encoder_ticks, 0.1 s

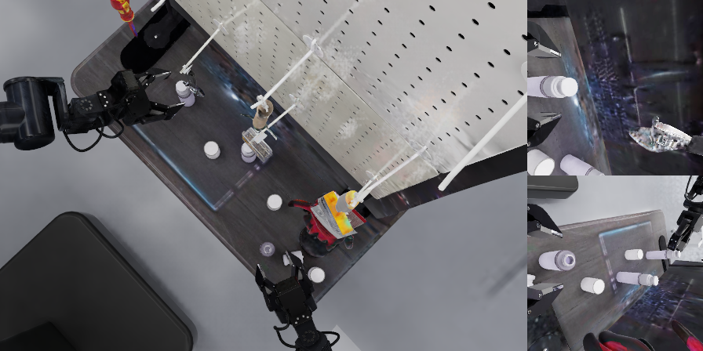R joints -25 -37 35 -56 -14 -8 59, 489 -243 104, 25 75 -61, 95 -32 0, 55. L joints -26 33 -52 -75 48 11 12, 581 167 106, 82 -27 -50, -31 -95 0, 66. Camera 485 -192 1401, 9 8 -99, 73 -69 1
1765,1625,2443,1412,1894,1962,2715,55,1749,2422,1457,1194,2594,2168,2184,66

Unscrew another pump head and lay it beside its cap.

1778,1603,2434,1373,1883,1982,2716,55,1740,2408,1453,1219,2588,2162,2174,66
